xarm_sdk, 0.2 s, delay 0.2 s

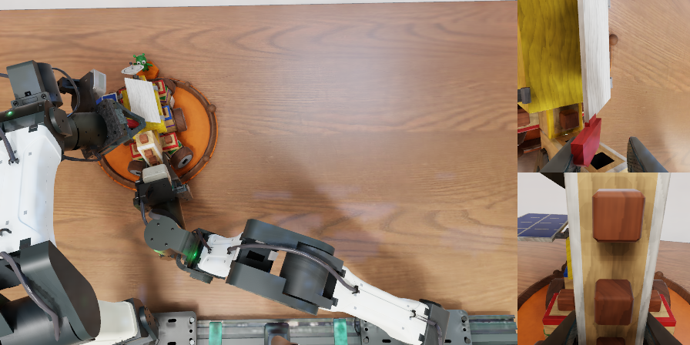R 320 235 95, 97 26 0, 26 -97 2, 34. L 356 255 178, 42 -50 -76, 17 -78 60, 28. Camera 23 33 887, 32 0 -95, -1 -100 0
right.set_servo_cartesian([320.5, 234.6, 95.1, 87.8, -89.1, 107.1])
right.set_gripper_position(316)
left.set_servo_cartesian([355.9, 254.6, 177.9, 141.5, -14.2, 23.0])
left.set_gripper_position(261)

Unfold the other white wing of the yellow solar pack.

right.set_gripper_position(309)
left.set_servo_cartesian([374.7, 210.1, 197.6, 161.5, -17.0, 19.9])
left.set_gripper_position(250)
